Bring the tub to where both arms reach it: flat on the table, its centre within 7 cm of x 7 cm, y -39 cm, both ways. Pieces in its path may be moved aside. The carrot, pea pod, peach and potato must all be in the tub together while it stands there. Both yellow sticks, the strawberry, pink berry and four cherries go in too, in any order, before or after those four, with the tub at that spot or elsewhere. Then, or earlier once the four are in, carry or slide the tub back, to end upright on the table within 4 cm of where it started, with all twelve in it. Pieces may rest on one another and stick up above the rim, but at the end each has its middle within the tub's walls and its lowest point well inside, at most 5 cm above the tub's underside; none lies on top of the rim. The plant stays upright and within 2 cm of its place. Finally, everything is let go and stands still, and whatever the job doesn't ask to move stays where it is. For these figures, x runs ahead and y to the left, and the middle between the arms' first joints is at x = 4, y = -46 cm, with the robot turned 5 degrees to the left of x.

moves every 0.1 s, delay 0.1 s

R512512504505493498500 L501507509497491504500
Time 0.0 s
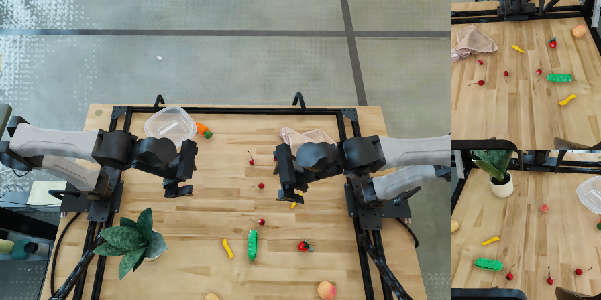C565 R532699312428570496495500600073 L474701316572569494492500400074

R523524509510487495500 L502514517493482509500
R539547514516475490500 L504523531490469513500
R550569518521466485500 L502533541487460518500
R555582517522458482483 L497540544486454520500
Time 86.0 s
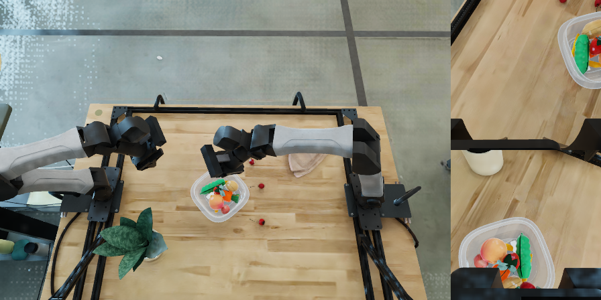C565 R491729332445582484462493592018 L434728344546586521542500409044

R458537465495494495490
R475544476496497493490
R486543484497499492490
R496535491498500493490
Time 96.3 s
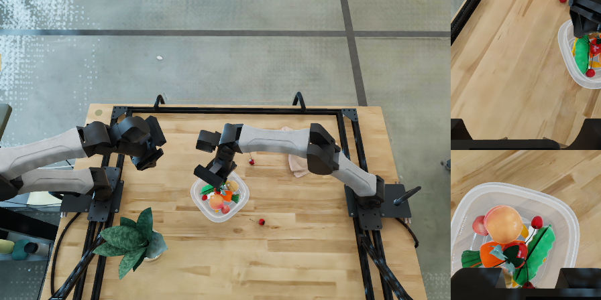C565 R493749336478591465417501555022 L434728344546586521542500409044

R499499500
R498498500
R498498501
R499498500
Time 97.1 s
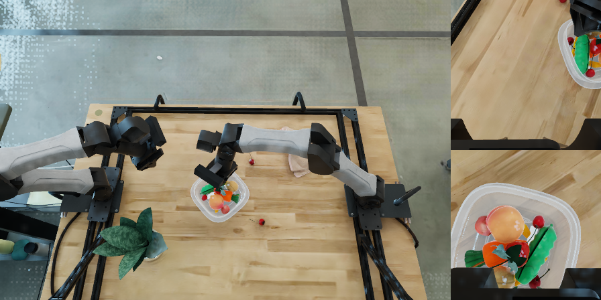C565 R495747335478591465418502557023 L434728344546586521542500409044

R525429447503528518500
R534452440501535517500
R545491441497539511513
R548518446495542507514
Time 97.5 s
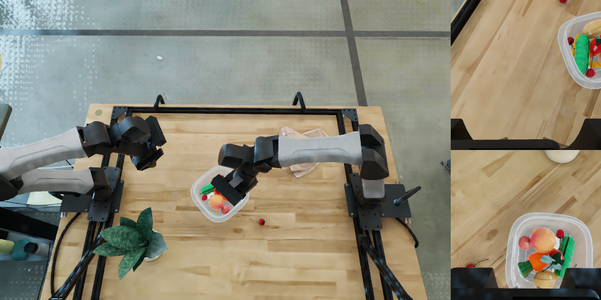C565 R509730316464589472431495572027 L434728344546586521542500409044

R540543459497538501516
R533555468499533498508
R512548481501525498506
R500541490503517499500
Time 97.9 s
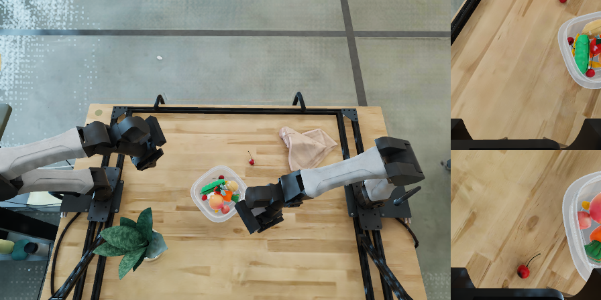C565 R529746299468593480453503588048 L434728344546586521542500409044

R488529497503512501500
R487522500503508501500
R488511502502505503500
R487505502502503504500
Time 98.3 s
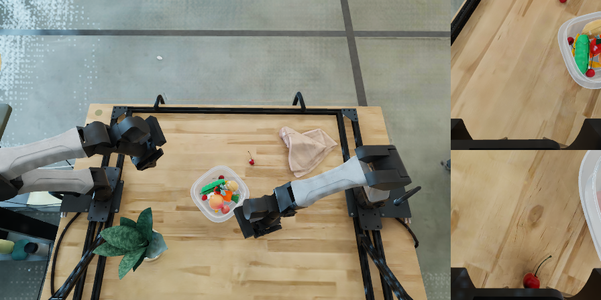C565 R530758298473595485463504593048 L434728344546586521542500409044

R485498501501503506500
R485495501501502507500
R486495500501502507500
R486495500501502507500
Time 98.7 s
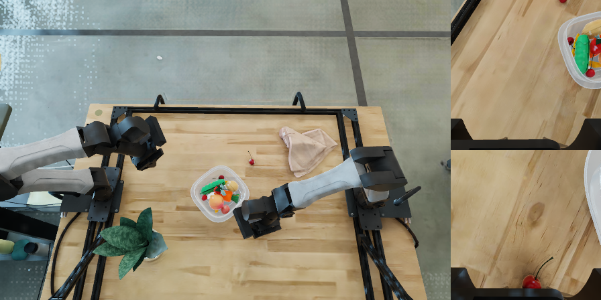C565 R530759298475596485463504593048 L434728344546586521542500409044

R487495500501502507500
R488495501501502506500
R492496501501502504500
R496496501
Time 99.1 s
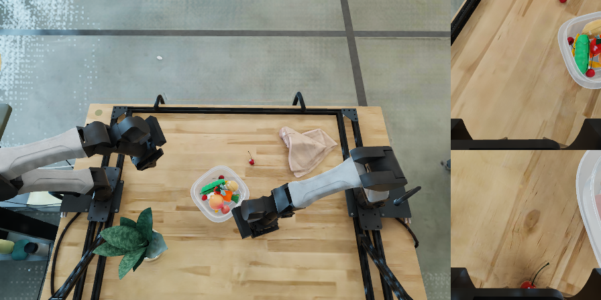C565 R528759298471595486464502593048 L434728344546586521542500409044

R498497501
R499497500
R500497500
R500497500
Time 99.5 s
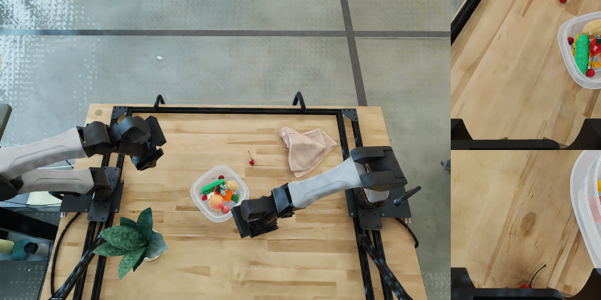C565 R527759298469594487465501594048 L434728344546586521542500409044

R500498500
R500498499
R500498499
R500498500
R500498500
R500498500
R500498499
R500498499500500500460
R500498500500500500460
R500498500500500500467
R501498500500500500481
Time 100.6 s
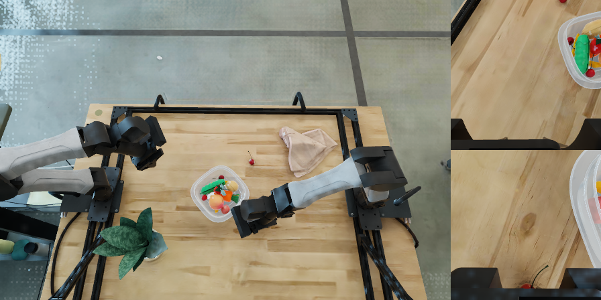C565 R527758298469594487465501594019 L434728344546586521542500409044

R501499500500500500482
R501500500500500500482
R501482501499504503490
R501463503498507507490
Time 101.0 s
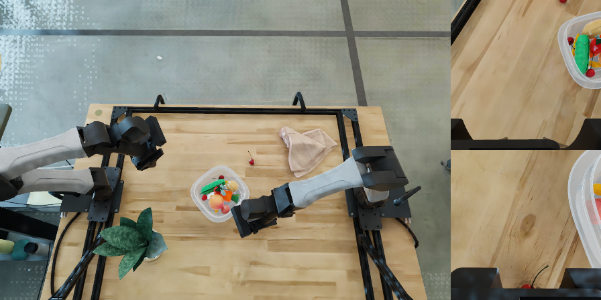C565 R526757298468594487465501594019 L434728344546586521542500409044

R488446509498519510490
R477441516499529511490
R465461524500539505490
R460481532500546499490
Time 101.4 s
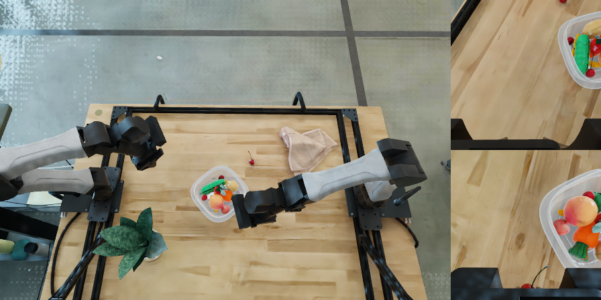C565 R519739299452587491481500598019 L434728344546586521542500409044

R457497537500550496490
R457512538499551493490
R457524538499550494490
R454527538499549496490
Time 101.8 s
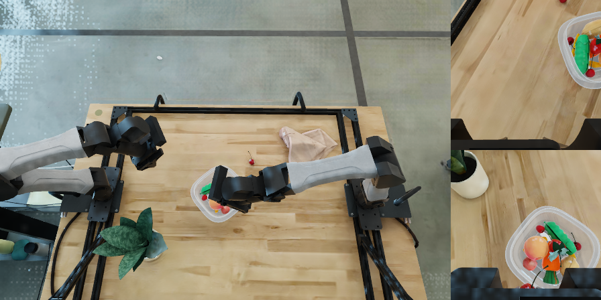C565 R499728308445583512527504596019 L434728344546586521542500409044

R456540533501542497490
R460551529502535496490
R477562520502524492490
R489566514502515489490
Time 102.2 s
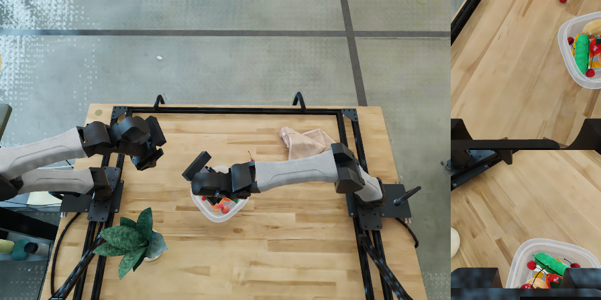C565 R480731317449580531561508579019 L434728344546586521542500409044

R500559509502508489490
R502549506501504490490
R504537506501502492490
R503529506501502494490
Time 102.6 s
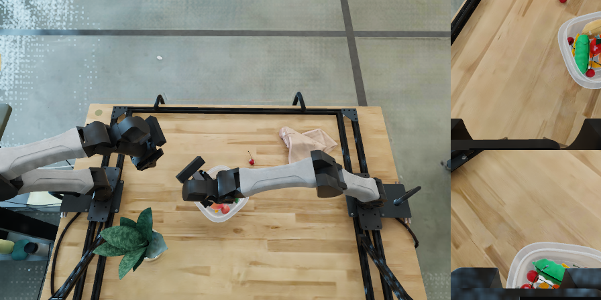C565 R477742318455582535567505574019 L434728344546586521542500409044

R505527506501502494490
R506527506501502494490
R506527506501501494490
R506527506501501493490
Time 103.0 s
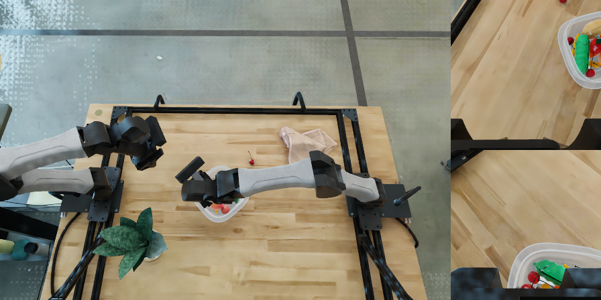C565 R476742318455582535567505574019 L434728344546586521542500409044

R505526505501501494490
R505520504501501495490
R504509502501500497490
R502500500
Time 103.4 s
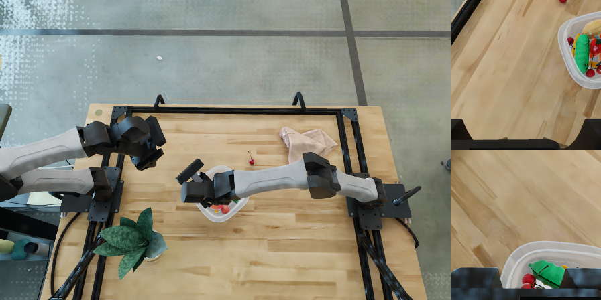C565 R477750319460584536568501573019 L434728344546586521542500409044

R501497500
R501497499
R501497499
R501497499
R501497499
R500497499
R500497499
R500497499
R500497499
R500497499500500501514
R500497499500500501510
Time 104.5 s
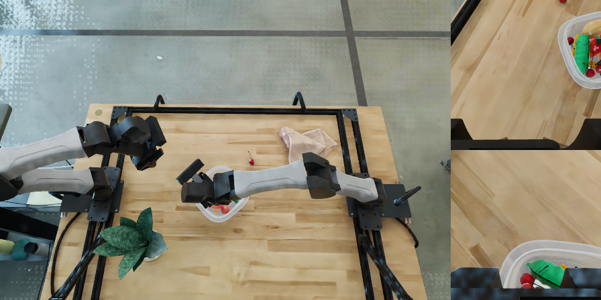C565 R478750319461584536568500573019 L434728344546586521542500409044

R500498500500500501509
R500498500
R500498499
R498496499
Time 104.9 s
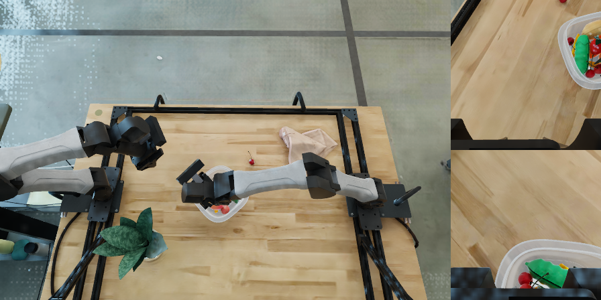C565 R478750320461585537568500573026 L434728344546586521542500409044

R497495499
R500470501499500506500
R502446503499499510500
R512429511498497512500
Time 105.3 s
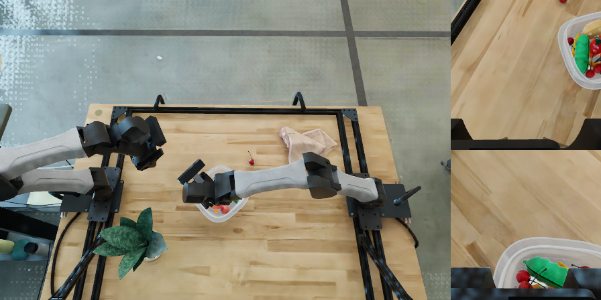C565 R480749320462585537568499573026 L434728344546586521542500409044

R518421518498496514500
R533441534498495510500
R541466544497494505500
R548500551496493499508
